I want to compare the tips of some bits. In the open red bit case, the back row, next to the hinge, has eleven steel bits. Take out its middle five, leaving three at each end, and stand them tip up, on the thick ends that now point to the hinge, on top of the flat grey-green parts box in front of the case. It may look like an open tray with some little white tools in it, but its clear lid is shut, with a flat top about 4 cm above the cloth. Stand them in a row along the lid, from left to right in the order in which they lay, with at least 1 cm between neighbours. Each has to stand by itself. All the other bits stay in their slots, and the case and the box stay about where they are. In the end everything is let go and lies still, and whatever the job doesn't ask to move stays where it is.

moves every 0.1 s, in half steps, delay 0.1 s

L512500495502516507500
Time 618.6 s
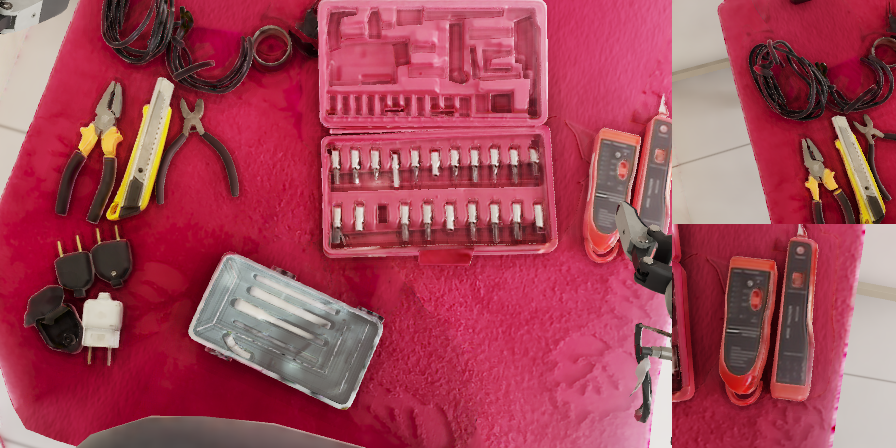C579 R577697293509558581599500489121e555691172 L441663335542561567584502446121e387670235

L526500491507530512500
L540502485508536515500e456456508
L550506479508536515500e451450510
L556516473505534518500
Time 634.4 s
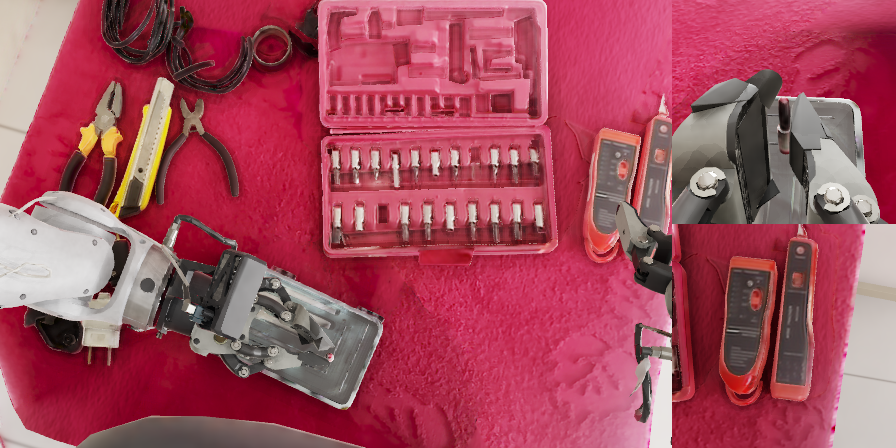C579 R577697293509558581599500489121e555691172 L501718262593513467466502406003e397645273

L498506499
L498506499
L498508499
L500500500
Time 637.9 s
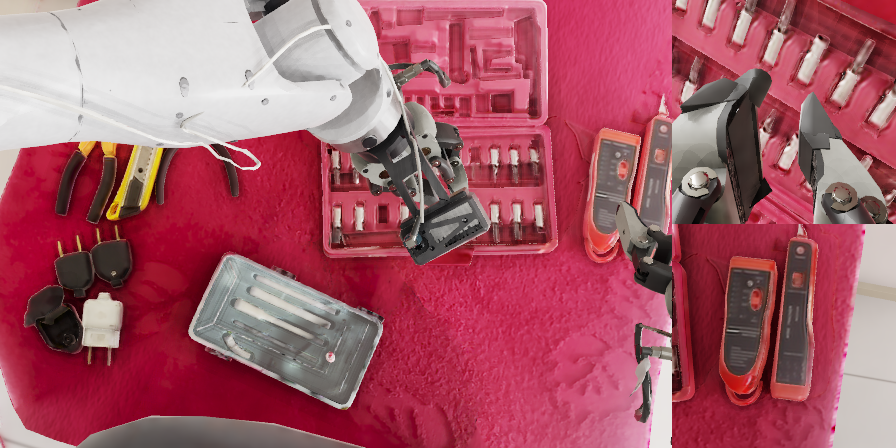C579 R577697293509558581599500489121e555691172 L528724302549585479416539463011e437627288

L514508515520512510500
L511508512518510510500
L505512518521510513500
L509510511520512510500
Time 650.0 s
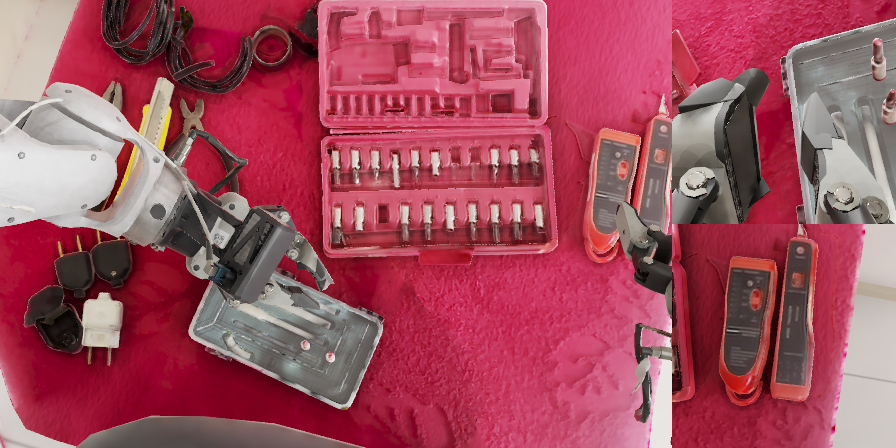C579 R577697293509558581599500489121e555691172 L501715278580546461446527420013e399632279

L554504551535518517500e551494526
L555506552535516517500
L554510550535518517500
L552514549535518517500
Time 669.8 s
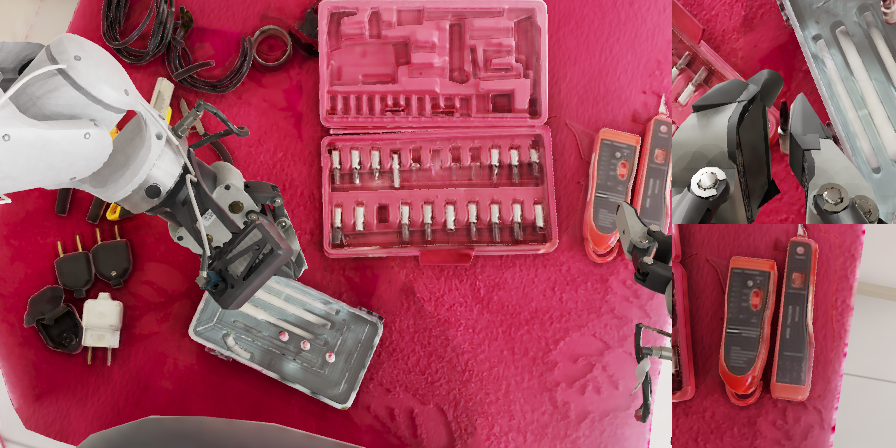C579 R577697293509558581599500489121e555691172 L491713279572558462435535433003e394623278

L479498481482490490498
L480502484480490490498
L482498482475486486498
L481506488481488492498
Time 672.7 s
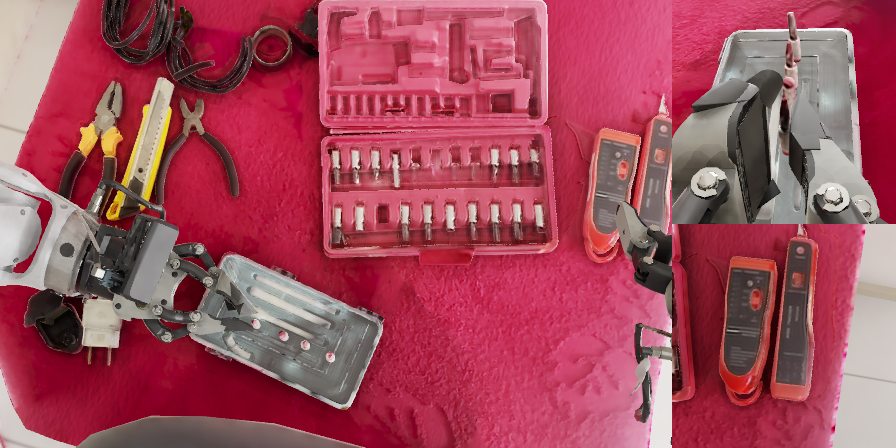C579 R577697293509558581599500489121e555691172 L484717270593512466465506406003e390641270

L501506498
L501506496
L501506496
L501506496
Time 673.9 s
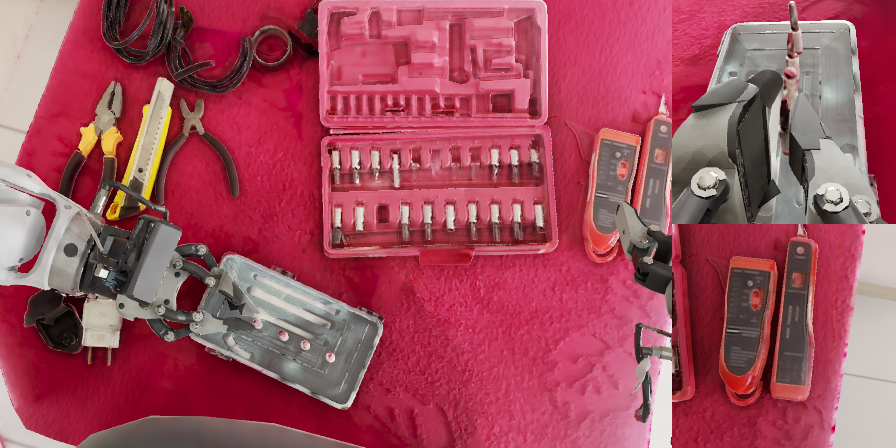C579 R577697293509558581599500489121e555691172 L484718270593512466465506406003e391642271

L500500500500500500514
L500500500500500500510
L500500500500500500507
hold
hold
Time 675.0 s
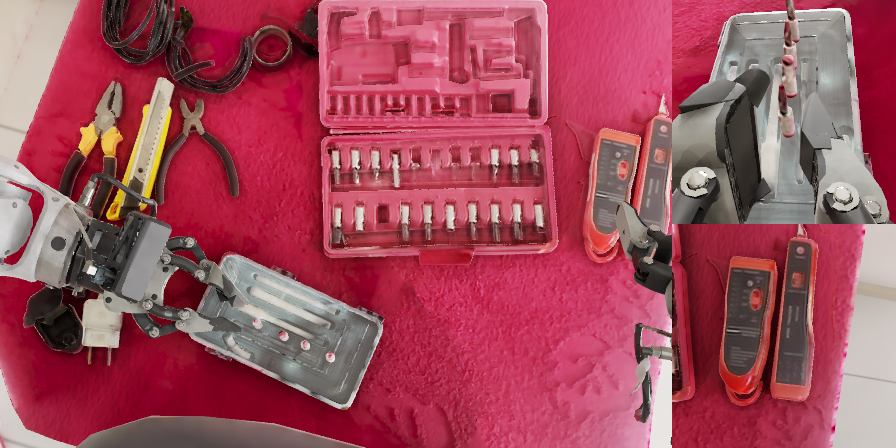C579 R577697293509558581599500489121e555691172 L481716272591520464461512409012e389638271

L532478541533516516500
L545486545535516517500
L552490543533518516500
L554496541533518516500
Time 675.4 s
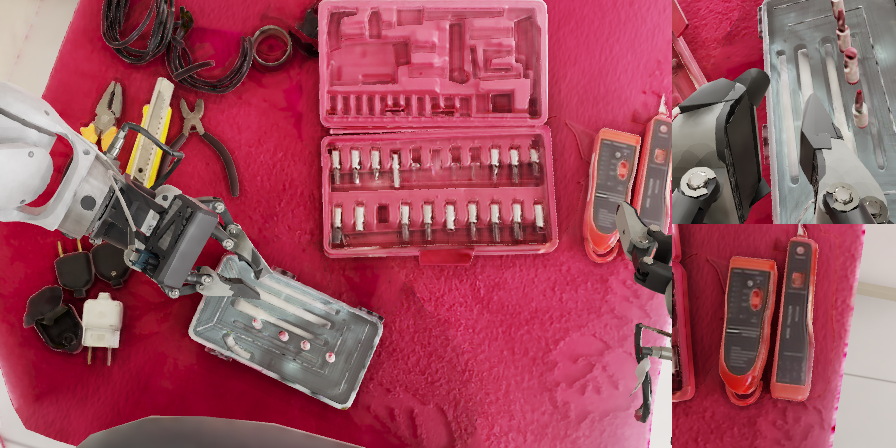C579 R577697293509558581599500489121e555691172 L488715280582541461448526418012e391631275

L554502543533516516500e538492526
L552506543533516516500e541496525
L552508543533518514500
L553510541533518516500
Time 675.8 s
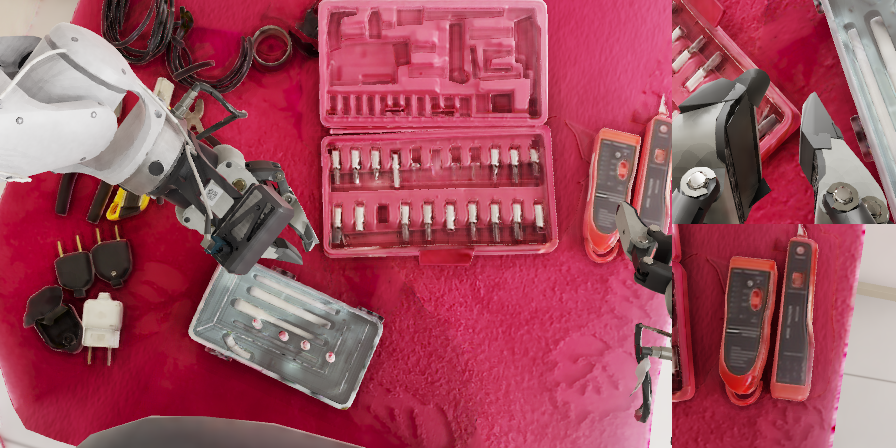C579 R577697293509558581599500489121e555691172 L498717288572559463436536433012e400629280

L553514541534516519500
L553516539535516517500
L551518538533518516500
L548520535532518518500
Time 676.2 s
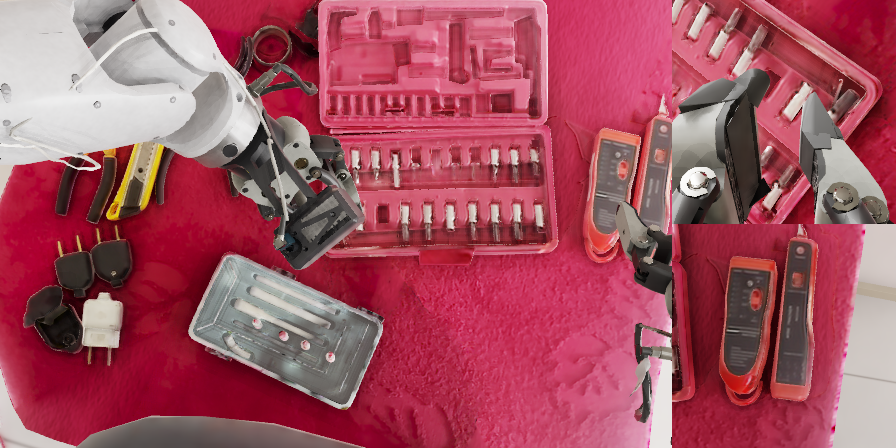C579 R577697293509558581599500489121e555691172 L507721297559576472424541450012e411627285

L542520533532516518500
L525514516518510510500
L519514514520510510500
L516520517527514514500
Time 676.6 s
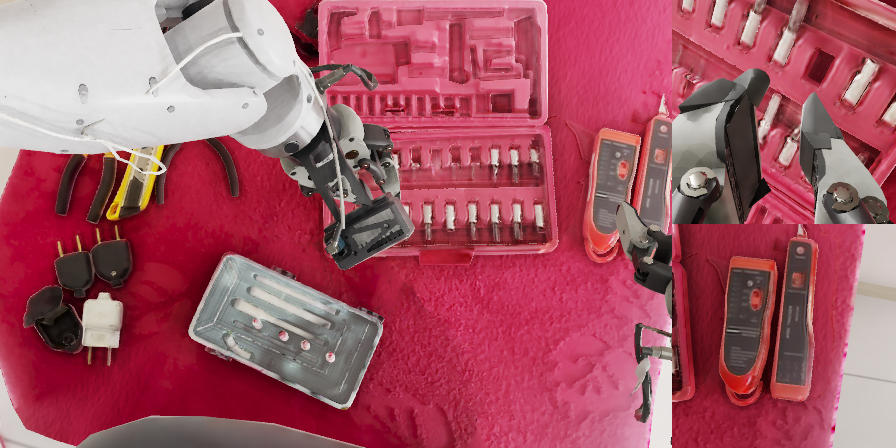C579 R577697293509558581599500489121e555691172 L512724302549585483416541464012e421626288

L519510508518512510500
L512510508517510511500
L508516515521510513500
L513512506520512510500e527502502
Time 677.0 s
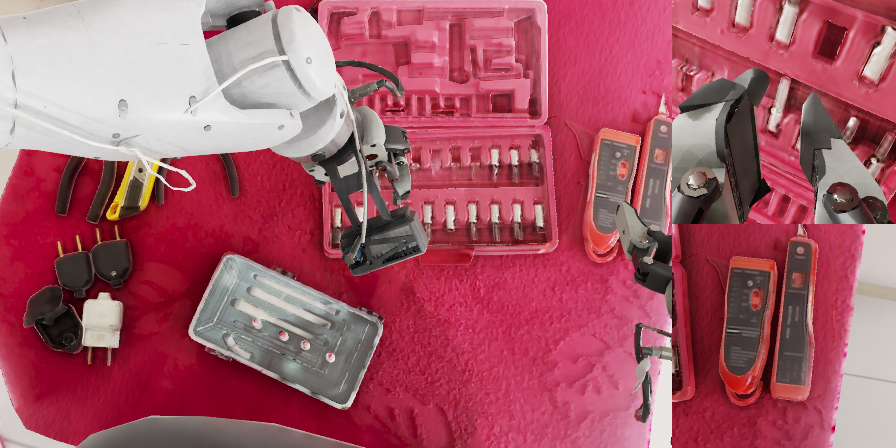C579 R577697293509558581599500489121e555691172 L515726305541591492410538477012e427625288

L507512504517510511500
L508510500518510510500
L510510501518510510500
L504510501512508508500
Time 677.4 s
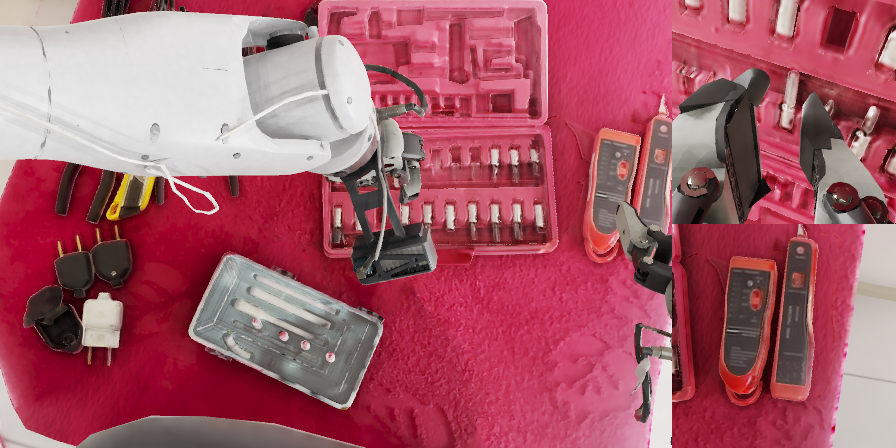C579 R577697293509558581599500489121e555691172 L516729307533594503407533487012e432625288

L504510501519512512500
L501510504528514517500
L506506493518512510500
L504504493505504504500e519488499
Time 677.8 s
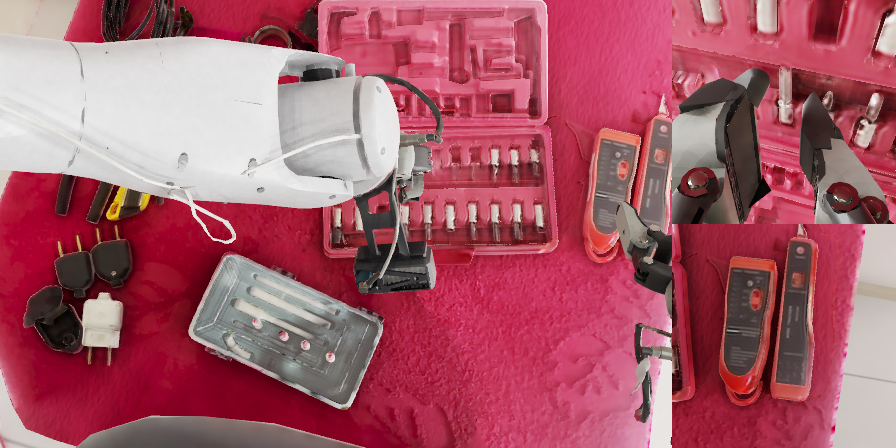C579 R577697293509558581599500489121e555691172 L516730307526596514404527499012e436624288

Le513488500
hold
hold
hold
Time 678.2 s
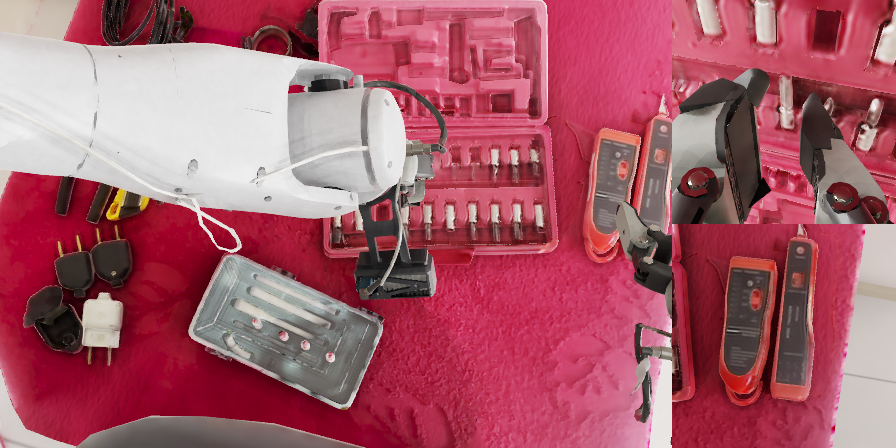C579 R577697293509558581599500489121e555691172 L516730307525596514403526499012e437623288

hold
hold
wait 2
L502504501
L502508501
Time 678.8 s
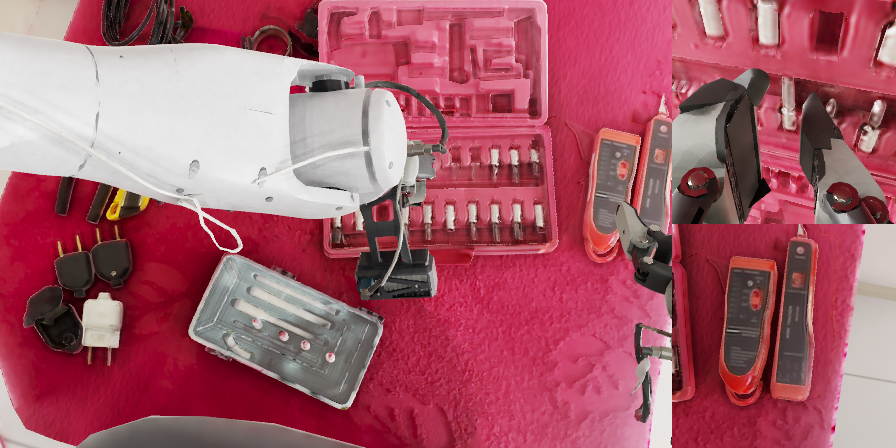C579 R577697293509558581599500489121e555691172 L517731307526596515403526499012e438623288

L501512498
L499512498
L500508500
L500506500e511492499
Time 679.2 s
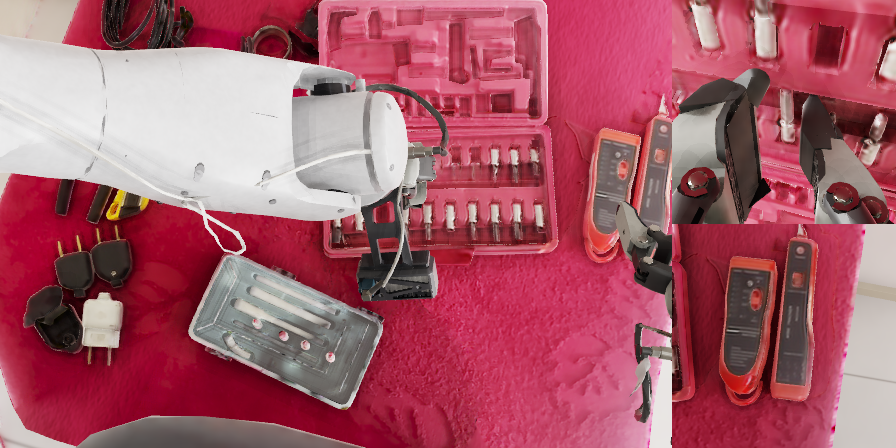C579 R577697293509558581599500489121e555691172 L517732307526596514403526499012e439624288

L500506500e511490499
L498504501
L499502502
L500502500
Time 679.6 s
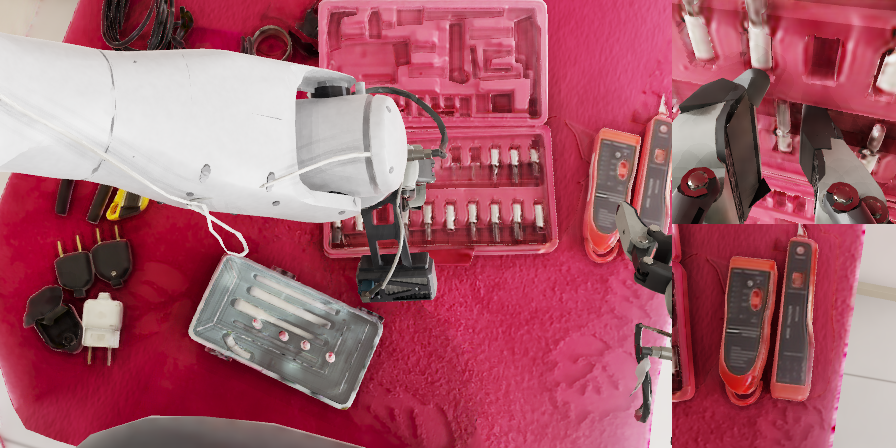C579 R577697293509558581599500489121e555691172 L517734307526596514403526499012e440623288

L500504500
L500506500
L499506498
L500500500
hold
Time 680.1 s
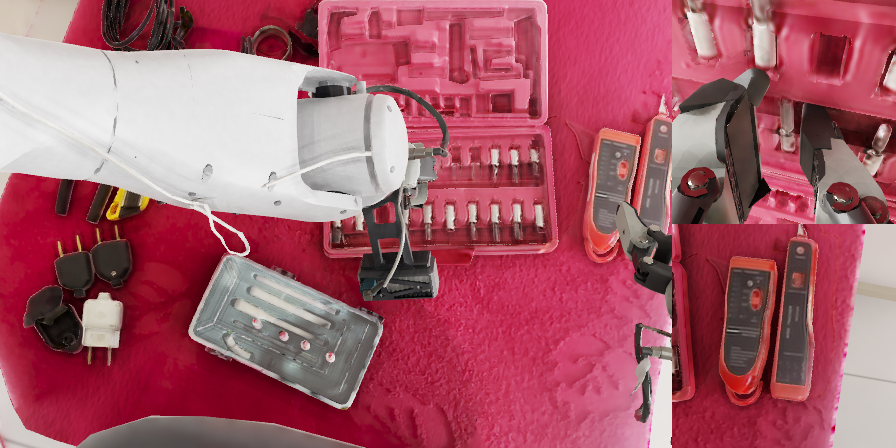C579 R577697293509558581599500489121e555691172 L517734307526595515404526499012e440623288

hold
hold
L500500500500500500488
L500500500500500500488
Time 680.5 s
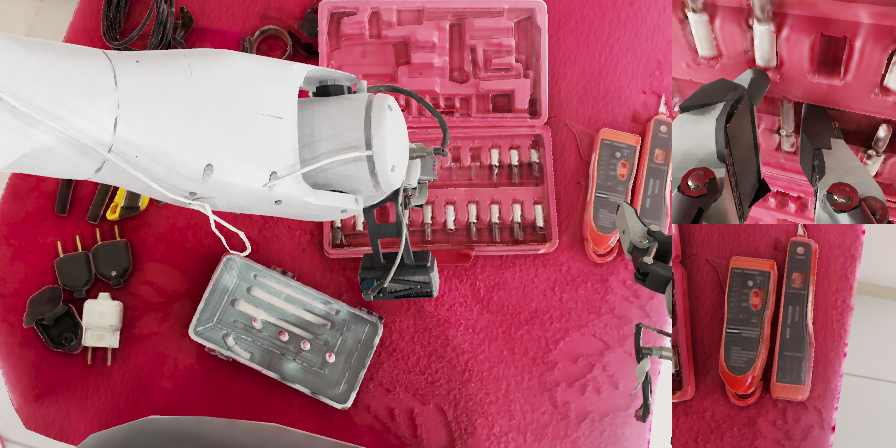C579 R577697293509558581599500489121e555691172 L517734307526595514404526499005e440623288

L498502499500500500495
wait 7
L498498499
L498494499
L500486500
L502480501
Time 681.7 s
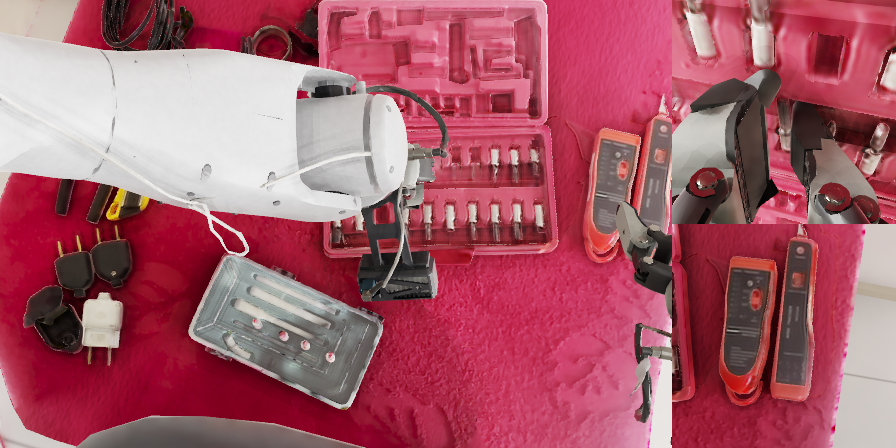C579 R577697293509558581599500489121e555691172 L517733307525596514403526499004e439623288

L500468500488492492497
L499460498475486484497
L485452495470482481497
L473450486468482480497
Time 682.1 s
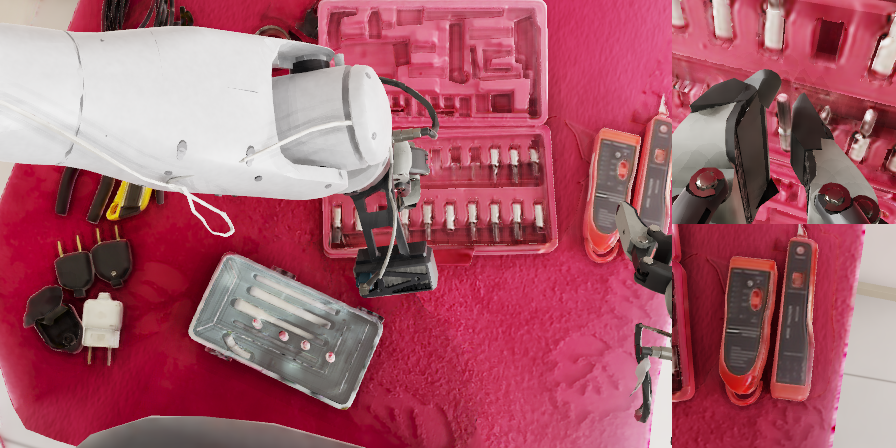C579 R577697293509558581599500489121e555691172 L515727304532595502406532487004e432620288

L461454476468482480497
L458458473470484481497
L455464468470484481497
L453466467470482481497
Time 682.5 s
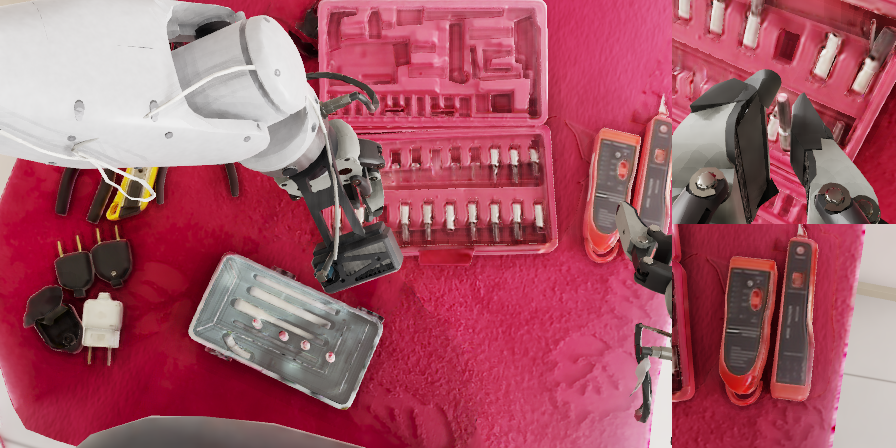C579 R577697293509558581599500489121e555691172 L506720298545588485413539469004e416619287

L451472467468482480497
L450476464468482480497
L448482464468482482497
L447484461468484482497
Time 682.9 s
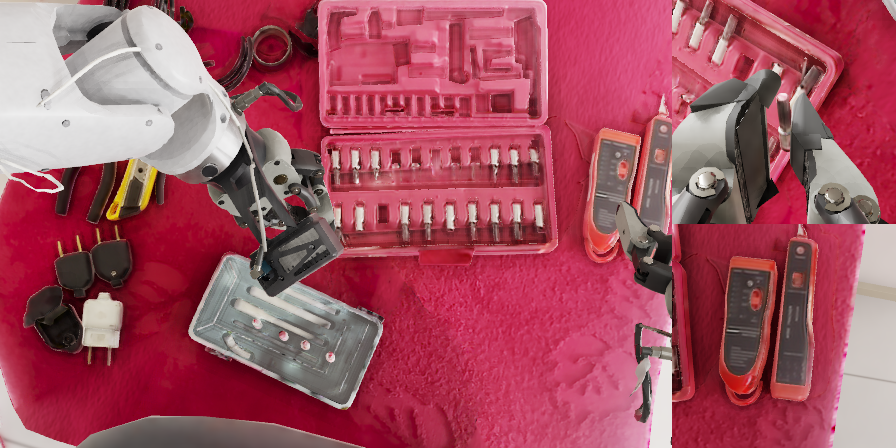C579 R577697293509558581599500489121e555691172 L496715290559576472424540449004e401619282

L449488462470484483497
L447492461468482482497
L453494463468482482497
L457498468469482485497
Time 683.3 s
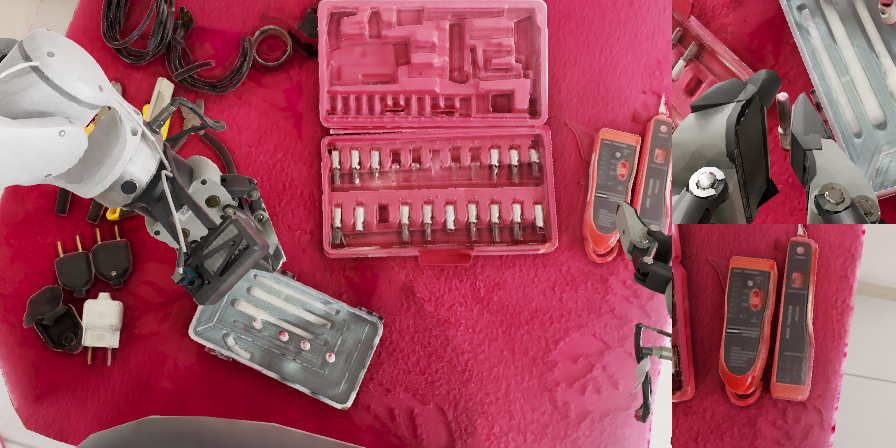C579 R577697293509558581599500489121e555691172 L486713281571560463435536433004e391622276

L475500484482488490497
L479502487482488490497e480520482
L482498484475486484497
L484504491482490490497
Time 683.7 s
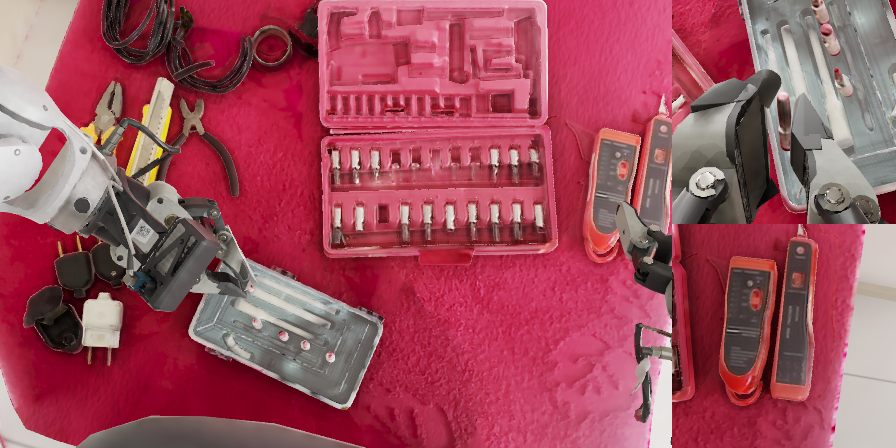C579 R577697293509558581599500489121e555691172 L481713276579547461444529422004e386625272

L489504495482490490497
L492500493479488487497
L488508490482490490497
L492508491484490491497
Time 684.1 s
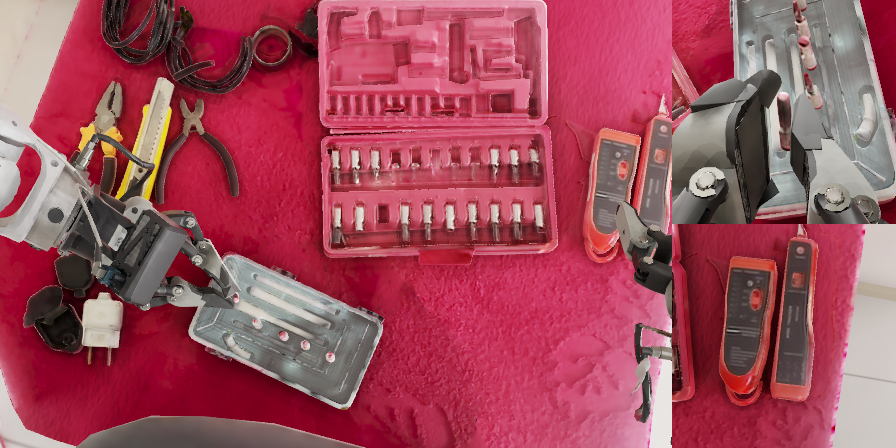C579 R577697293509558581599500489121e555691172 L479714274585536461452521415004e385629270

L497506495482490490497
L498508493482492490497
L499506496488494492497
L501506496481490488497
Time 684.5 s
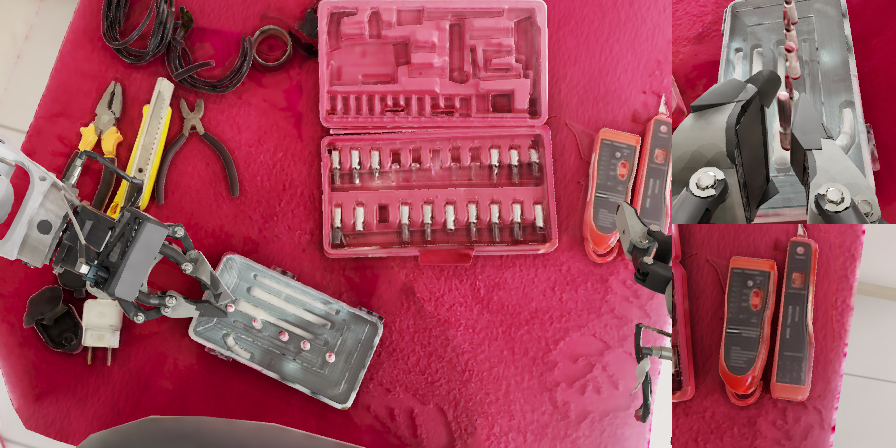C579 R577697293509558581599500489121e555691172 L478715272589526462458514410004e386633270

L502506499474486484497
L501510498482490490497
L501506502494496498497
L505496506
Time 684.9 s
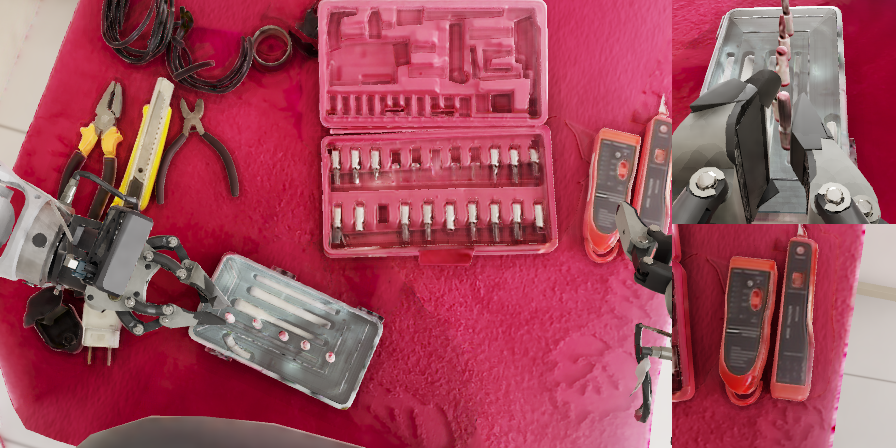C579 R577697293509558581599500489121e555691172 L477716271593515465465504407004e388638270

L505496506
L504496507
L504496507
L503496505
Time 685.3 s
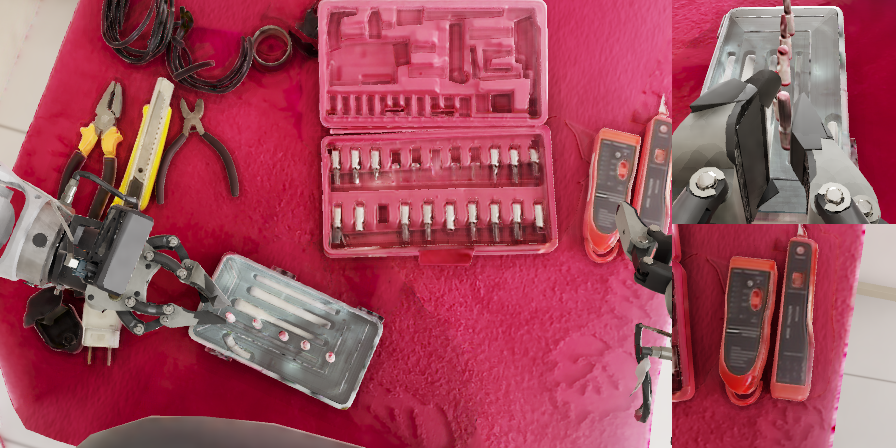C579 R577697293509558581599500489121e555691172 L478716272593515466465505407004e388638270

L503498503
hold
hold
hold
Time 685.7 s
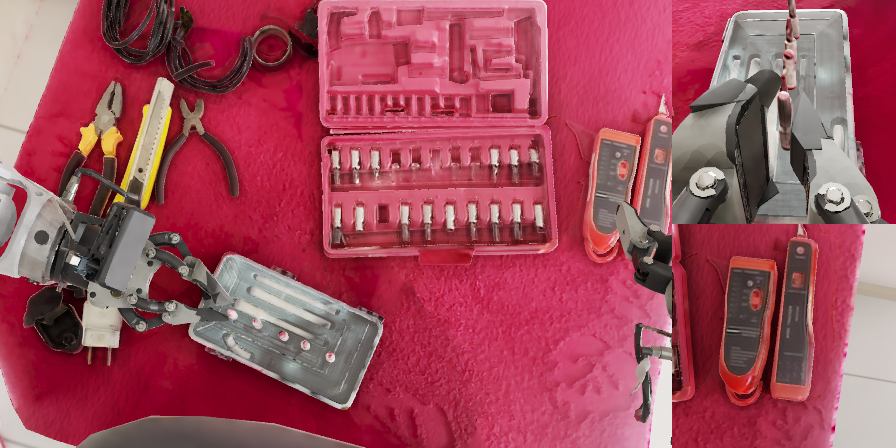C579 R577697293509558581599500489121e555691172 L478715272593515466465505407004e388638270

hold
L500504500
L500510500
L498508499
L499508498
L501508498
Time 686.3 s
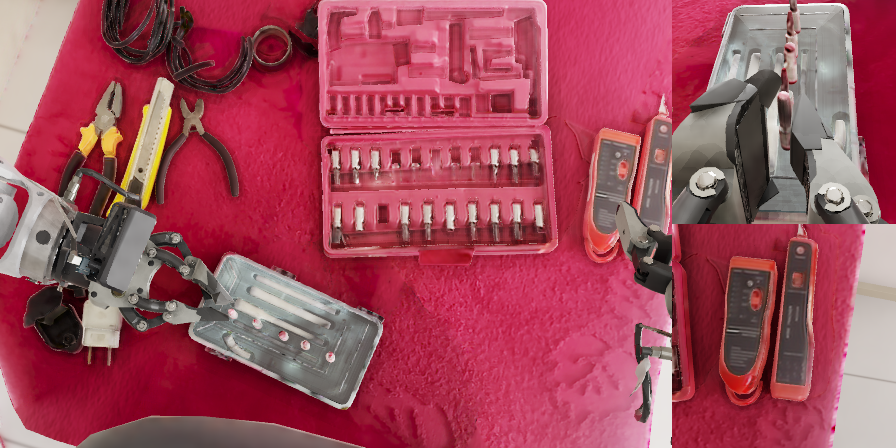C579 R577697293509558581599500489121e555691172 L478717272593515466465505407004e389639270

L501508498
L500506500
L500506500
L501504498
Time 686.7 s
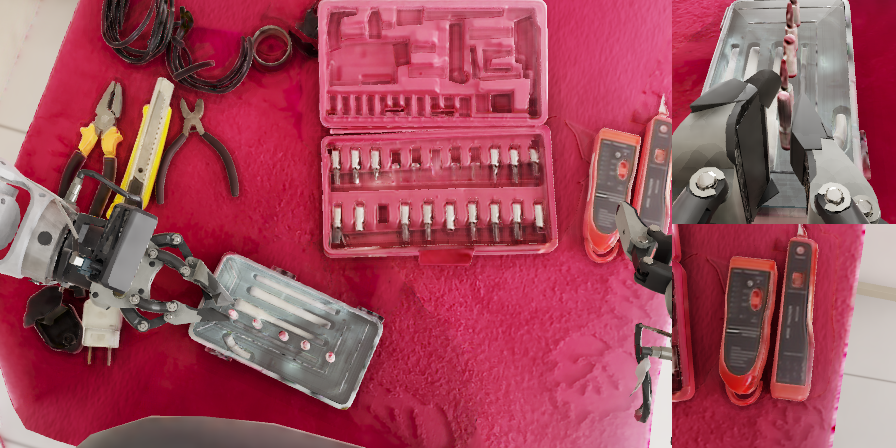C579 R577697293509558581599500489121e555691172 L478718272593515466465505407004e389639271

L501504498
L501504498
L498506499
L498506499
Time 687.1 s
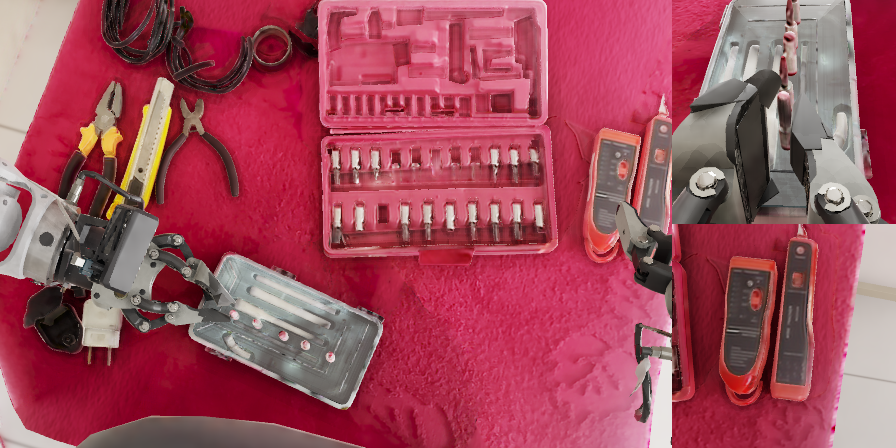C579 R577697293509558581599500489121e555691172 L478719272593514466465505407004e390640271

L498508499
L500500500
hold
L498498499
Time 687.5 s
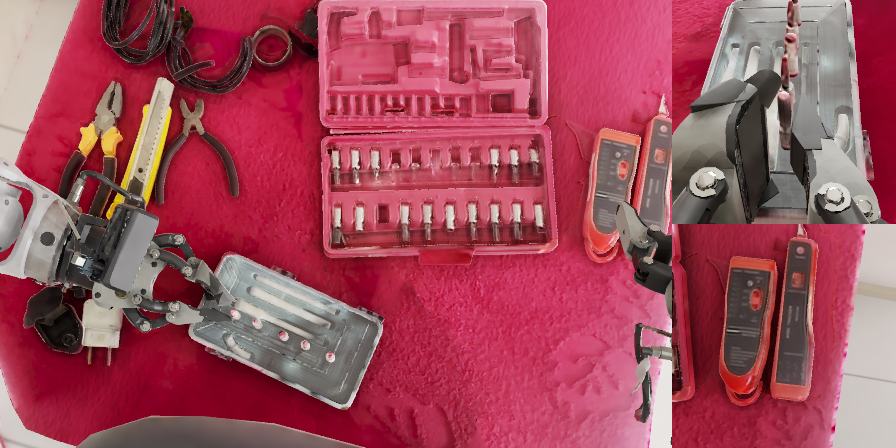C579 R577697293509558581599500489121e555691172 L479719272593515466465505407004e390640271

hold
L498500499498500499514
L498502499498500499510
L498502499500500500507
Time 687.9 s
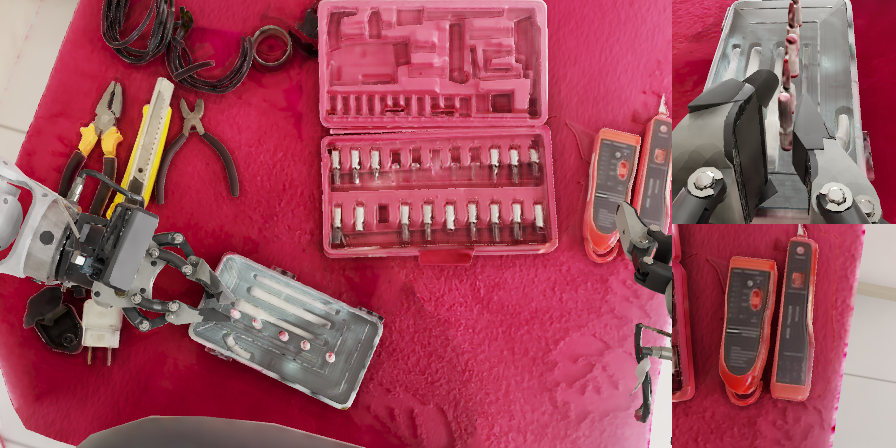C579 R577697293509558581599500489121e555691172 L478718272593514466465505407013e390640271

hold
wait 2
L489496503
L479492508
L474486511500500500540
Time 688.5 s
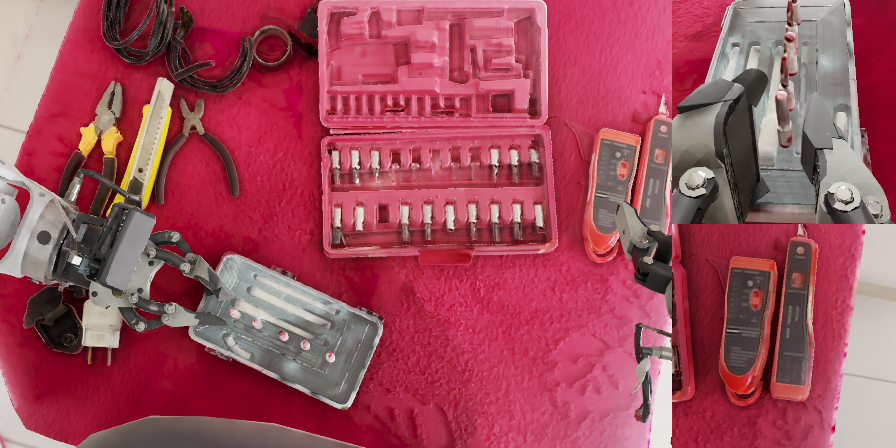C579 R577697293509558581599500489121e555691172 L477718273593514466465505407013e389639270

L474482511500500500540
L470472510500500500540
L468466509500500500540
L474464511500500500540
